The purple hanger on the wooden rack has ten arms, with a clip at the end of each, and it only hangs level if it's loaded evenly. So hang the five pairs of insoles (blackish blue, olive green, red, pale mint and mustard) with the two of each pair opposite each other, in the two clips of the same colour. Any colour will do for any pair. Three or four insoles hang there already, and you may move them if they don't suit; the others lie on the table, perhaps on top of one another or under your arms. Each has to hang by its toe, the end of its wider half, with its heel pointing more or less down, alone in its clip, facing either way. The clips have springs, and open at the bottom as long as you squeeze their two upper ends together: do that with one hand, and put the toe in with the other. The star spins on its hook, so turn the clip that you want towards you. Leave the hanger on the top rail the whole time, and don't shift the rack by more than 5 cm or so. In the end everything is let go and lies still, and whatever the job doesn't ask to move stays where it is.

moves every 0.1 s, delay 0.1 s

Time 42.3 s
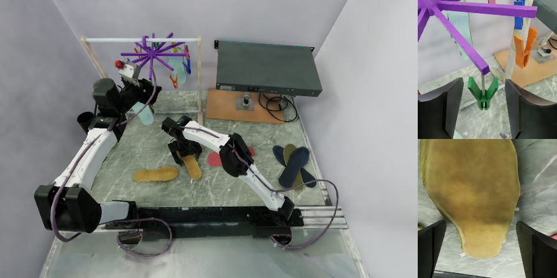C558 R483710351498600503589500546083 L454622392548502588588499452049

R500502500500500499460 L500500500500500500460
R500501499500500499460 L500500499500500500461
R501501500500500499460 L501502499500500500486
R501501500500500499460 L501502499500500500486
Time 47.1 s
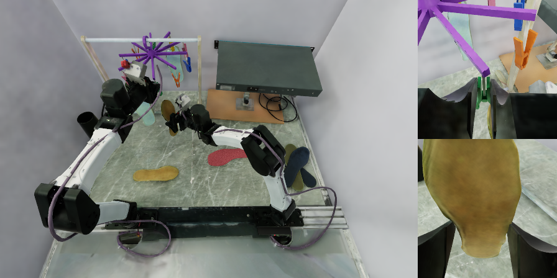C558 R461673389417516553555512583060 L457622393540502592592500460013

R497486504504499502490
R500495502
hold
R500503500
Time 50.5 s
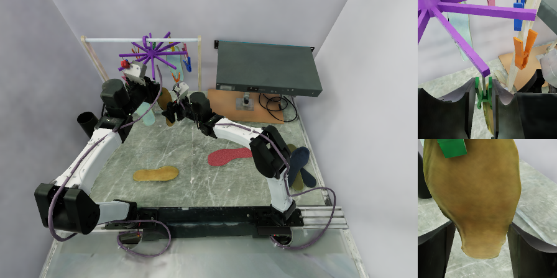C558 R460657391416511552553509584067 L457622393540502592592499460032

R500504500
R500507499
R500508499
R500508499
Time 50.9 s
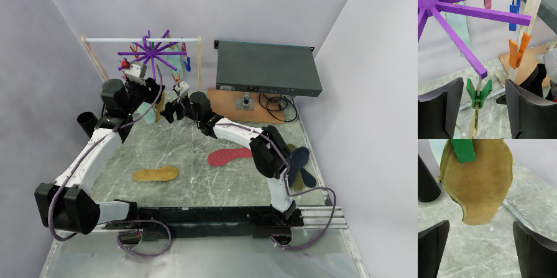C558 R459655391415509553553509584075 L457622393540502592592499460049

R500507499
R500507499
R500507499 L495500486
R500507499 L489500472
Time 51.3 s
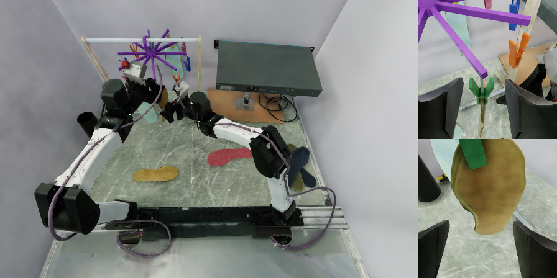C558 R459655391415509553553509584075 L457622393540502592592499460049

R500507499 L485500461
R500505500 L492498460501494500500
R500504500 L504498466502488500500
R510505489 L516505482500484500500
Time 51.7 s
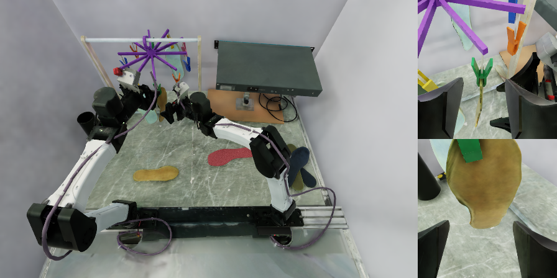C558 R460656391416511553553509584075 L454621383538501593593499462049

R520505478 L519512496497481500500
R529503469 L512513508497477501500
R519484478504500504500 L500511510497480501500
R519471482505502507500 L500502511499480500500
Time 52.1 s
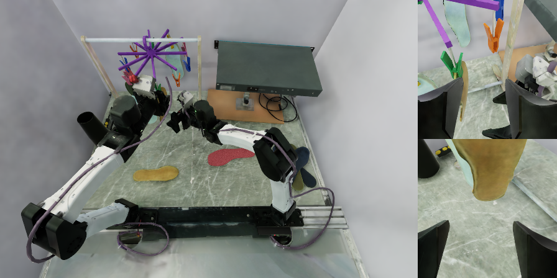C558 R467666383417520551554511583075 L465624380528503596596500472049

R523473484505503507500 L502490510503480499500
R532486478501504505500 L508483510504478498500
R538491481497507504500 L516483511504479498500
R539491488495510504500 L512482512505477498500
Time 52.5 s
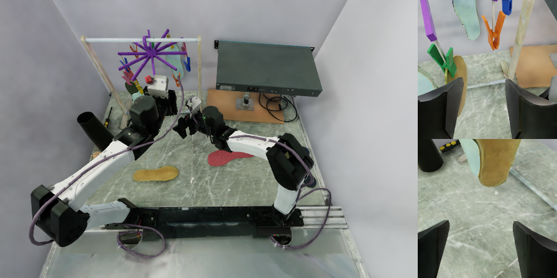C558 R475664376418519553556511582075 L469627383513506599599502486049

R540491494493512503500 L508481512505477497500
R542496496490514502500 L508481513505476497500
R547504498487516500500 L509481513505476497500
R546509499486515499500 L509482512505478497500
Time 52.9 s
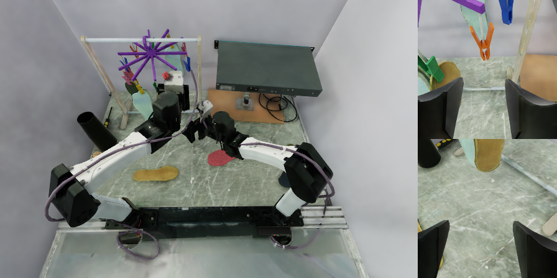C558 R486662370422521559562515577075 L476625387495505600600504505049

R546513498484516499500 L502486507504483497500
R547515497484516498500 L495489502503489498500
R545516496484515498500 L491488498503493498500
R546516496484515498500 L494487498503496497500
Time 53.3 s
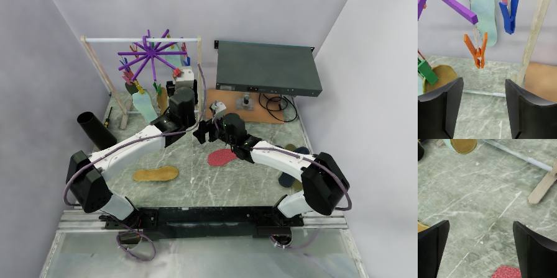C558 R499664368431530566572522565075 L479624390482504598598504518049

R547516495484515498500 L496487499503497498500
R545517495484515498500 L497488499503498498500
R546517493483515498500 L498489499502499498500
R547517492483515498500 L499494499
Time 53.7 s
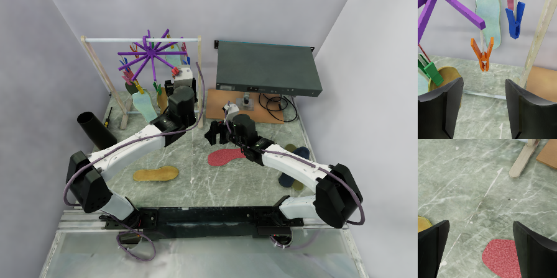C558 R512667366441540570580528553075 L478622390479502598598502521049

R545518492484515498500 L500497499
R547520491483515497500
R547520490483515497500
R545520491483514497500
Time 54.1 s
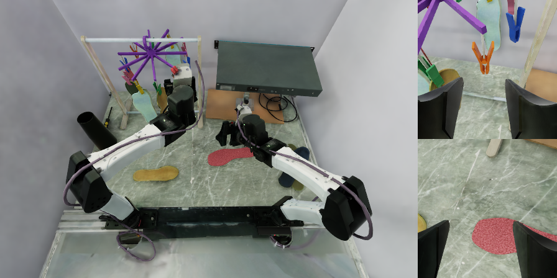C558 R525669363451550571587531538075 L478621390478501598598501522049

R546520489483515497500
R546520487482514497500
R542519487483513498500
R543519486483514498500
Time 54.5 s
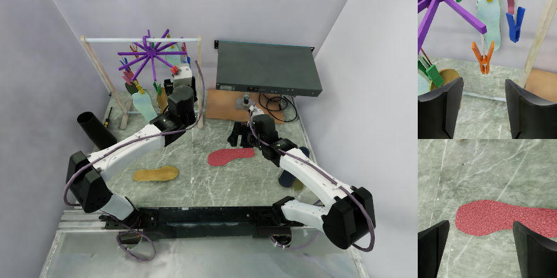C558 R537672361461559571592532523075 L478621390478501598598501522049

R543518486483514498500
R540516486483512499500
R542515486483513499500
R541513486483512500500
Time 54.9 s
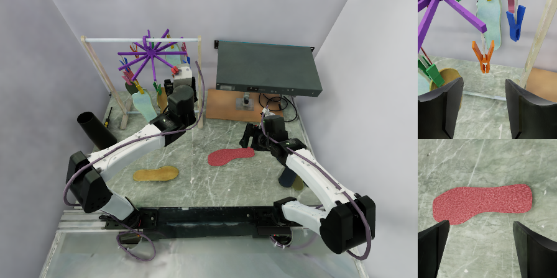C558 R553678358476571566595530503075 L478621390478502598598501522049

R538509488485511500500
R538507489486511500500
R539506490486510499500
R537506491487509499500
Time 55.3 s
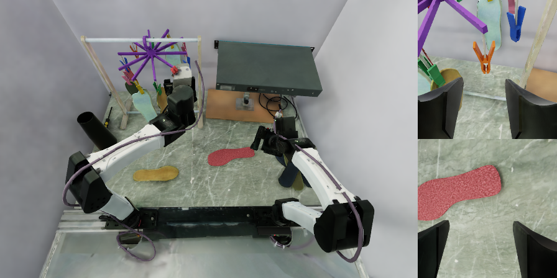C558 R566682354486581558595528485075 L478621389478502598598501522049

R539508490485510498500
R539509489485510498500
R537508490486509499500
R539509490485510499500
